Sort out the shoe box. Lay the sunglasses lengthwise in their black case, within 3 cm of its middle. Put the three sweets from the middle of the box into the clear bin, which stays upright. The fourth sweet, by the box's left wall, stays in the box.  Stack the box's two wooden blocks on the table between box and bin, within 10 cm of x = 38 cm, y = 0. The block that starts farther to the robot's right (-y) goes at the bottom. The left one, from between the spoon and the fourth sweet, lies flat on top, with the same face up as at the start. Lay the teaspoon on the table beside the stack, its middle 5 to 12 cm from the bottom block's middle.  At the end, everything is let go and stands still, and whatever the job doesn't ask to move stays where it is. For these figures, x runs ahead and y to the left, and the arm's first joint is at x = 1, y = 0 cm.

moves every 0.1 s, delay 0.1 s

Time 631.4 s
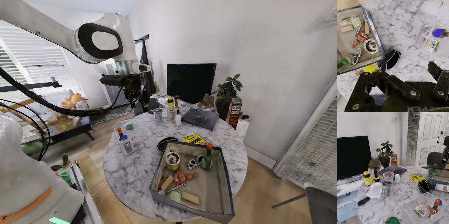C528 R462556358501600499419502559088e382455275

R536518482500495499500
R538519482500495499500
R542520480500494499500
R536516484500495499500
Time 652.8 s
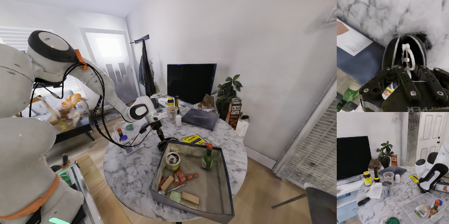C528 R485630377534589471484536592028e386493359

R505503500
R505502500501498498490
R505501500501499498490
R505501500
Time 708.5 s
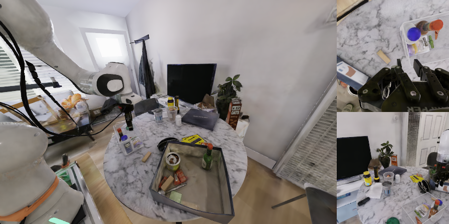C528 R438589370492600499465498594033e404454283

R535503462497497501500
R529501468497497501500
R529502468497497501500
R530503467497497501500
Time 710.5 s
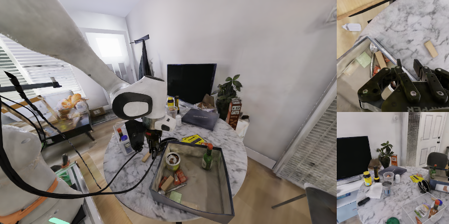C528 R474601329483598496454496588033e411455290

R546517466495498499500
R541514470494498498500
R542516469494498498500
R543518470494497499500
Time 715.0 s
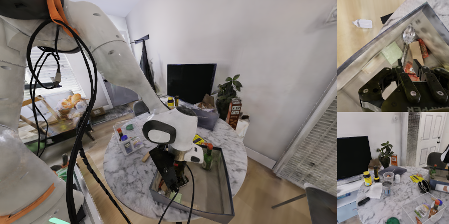C528 R496625311481598490450499587025e431472325

R501532497499500499495
R503532495
R504531494497499499500
R506527495497499499500
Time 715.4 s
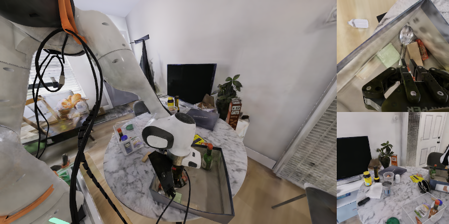C528 R494631312481598493452497588015e434475326

R508524496497499499500
R509522497
R509521497
R511517497498501499500
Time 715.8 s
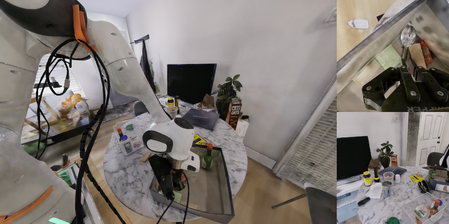C528 R493635312481598492453498588015e436478327

R513514498498504500500
R516511499498507500500
R516509500498510500500
R514509501498511501500
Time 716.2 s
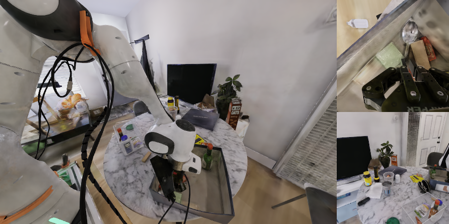C528 R495637312482598493456499590015e438480328

R511510502498510501500
R510511501498509501500
R507512500498507502500
R505513500498504502500
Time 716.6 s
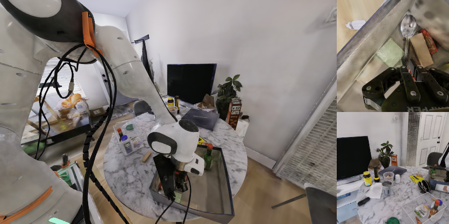C528 R498637312482598495464499593015e439481328

R504512499498503502500
R503511500498502502500
R503510500498501502500
R503510500
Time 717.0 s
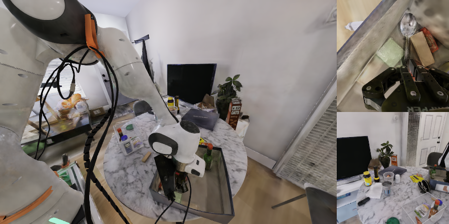C528 R498638312482598495466499594015e440482328

R503509500
R503509499
R502507499
R502504499
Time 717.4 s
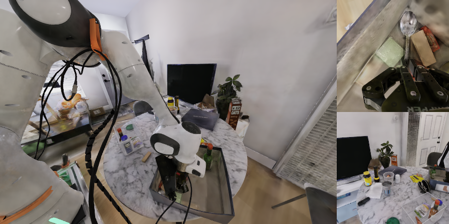C528 R499640312480598494467499594015e441483329

hold
hold
hold
hold
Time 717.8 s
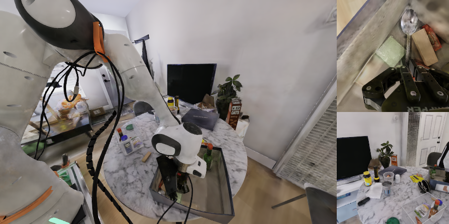C528 R499640312480598494467499594015e441484330

R499500500500500500485
R499500500500500500485
R499500500500500500488
R499500500500500500490
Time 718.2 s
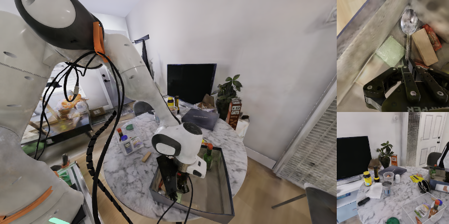C528 R500640312480598494467499594010e441484330

R499500500500500500490
R499500499500500500490
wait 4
R499495499
R499491500
R503479501
R506468502
R513453505
R518442508
R514451508
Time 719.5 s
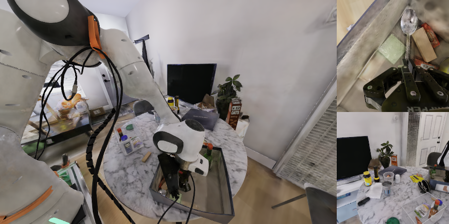C528 R502636312480598493467500595010e440482329

R507464506
R500478503
R496487499
R496491498
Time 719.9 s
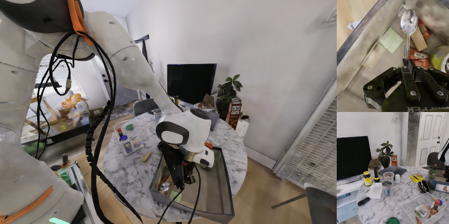C528 R506627314480598495468498595010e437478326

R496491498
R496491499
R497492500
R497494501
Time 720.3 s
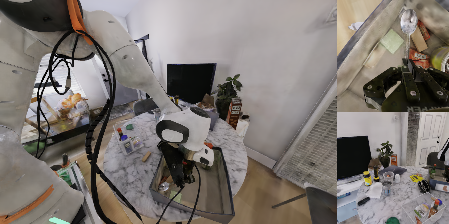C528 R505626314480598493467500594010e436477327

R497496501
R498498500
hold
hold
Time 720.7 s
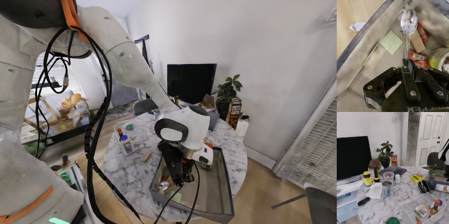C528 R504625314480598494467499594010e435476326

hold
R502502500
R502502500
R502502500
R502502500
R502502500
R502502500
R502502500
R502502500
R502502500
R502502500
R502502500
R502490500
R502478500
R501459500
R499442501
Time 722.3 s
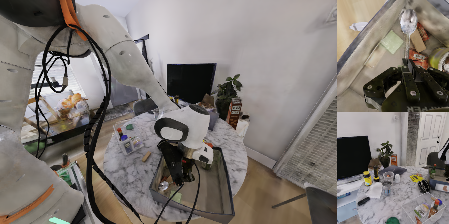C528 R505623313480598492466501594010e434475325

R493438506502499500490
R487441510503497501490
R473454518503493501490
R461465524503490502490
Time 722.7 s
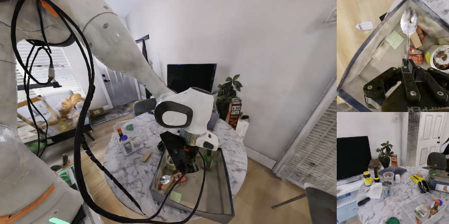C528 R507608314482598490463503593010e427468319

R461478522502492502490
R456487525503490502490
R454492525502488502490
R453495526502486501490
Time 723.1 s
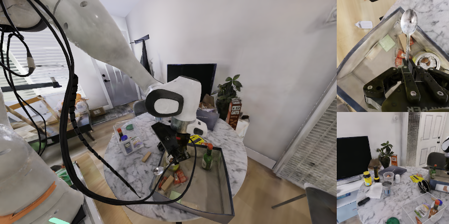C528 R499602320482598488454502589010e420462312

R452499529503484500490
R453503532504483500490
R456505530504484500490
R457510529503484500490
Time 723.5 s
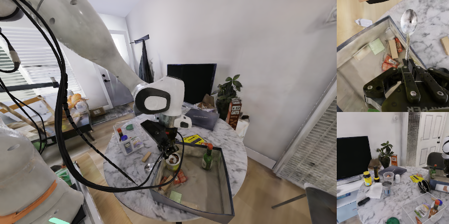C528 R488602328483597485440502580010e416459308

R459514528503483499490
R463515525503484499490
R464520523503483500490
R465524522502482500490
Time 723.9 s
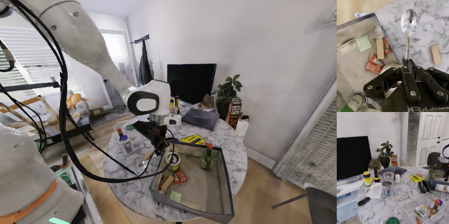C528 R477606337486598483428501569010e413458308

R469525519502482500490
R472533517501482500490
R475539515501482500490
R478543514501483501490
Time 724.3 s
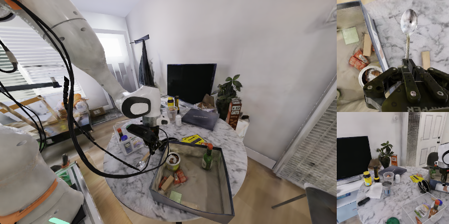C528 R469613343489598482417501555010e412459313

R483548510501483501490
R488548507500485501490
R493545503500487500490
R497539501500489500490
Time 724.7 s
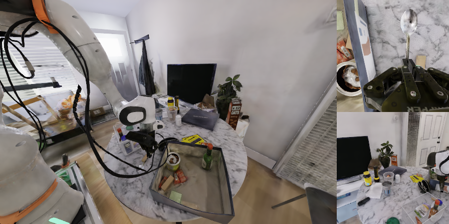C528 R463625347492598480409500541010e414465325

R501532501501493500490
R503526502501495501490
R505521502502497501490
R505517502
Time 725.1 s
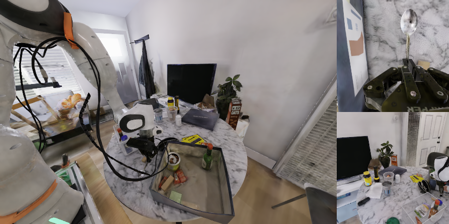C528 R461634347493597479406501533010e417470333

R504515502
R503513501
R502513501
R502513501501499500490
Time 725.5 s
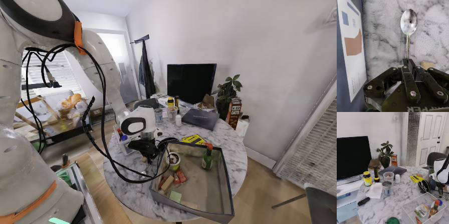C528 R462638347493598479405500532010e419473335

R502511501
R503508501
R503505501
R503503501
